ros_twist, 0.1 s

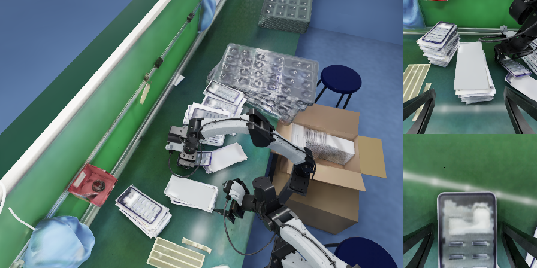R 505 -71 24, 16 5 -99, 25 -97 0, 93. L 283 102 170, 89 1 -45, 4 -100 4, 97. Camera 221 440 1075, 22 -52 -83, -92 -39 0

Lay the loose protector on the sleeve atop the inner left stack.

right_twist: {linear: {x: -0.001, y: 0.008, z: 0.006}, angular: {x: -0.04, y: -0.02, z: 0.01}}
right_gripper: {position: 0.092}
left_twist: {linear: {x: 0.000, y: 0.000, z: 0.000}, angular: {x: 0.00, y: 0.00, z: 0.00}}
left_gripper: {position: 0.098}
